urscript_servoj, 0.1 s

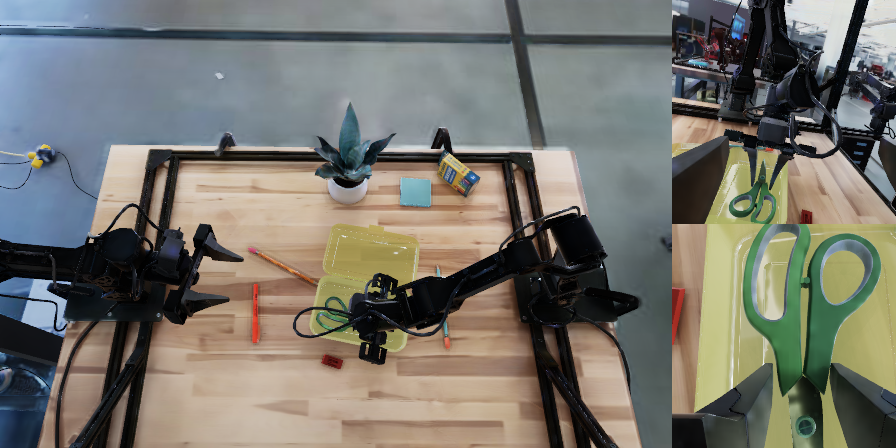R joints 14 110 60 -12 12 22, -66 -40 35, 10 48 -87, 98 -21 0, 29. L joints -2 11 2 13 7 -12, -34 209 232, -17 -98 6, -96 17 20, 80. Camera -301 26 1046, 42 -1 -91, 0 -100 1
servoj([0.2510, 1.9175, 1.0491, -0.2168, 0.2132, 0.3895]) # right
rq_move(163) # right
servoj([-0.0286, 0.1834, 0.0305, 0.2284, 0.1257, -0.2160]) # left
rq_move(0) # left

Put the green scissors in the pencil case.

servoj([0.2506, 1.9521, 1.0331, -0.1698, 0.2167, 0.3921]) # right
rq_move(255) # right
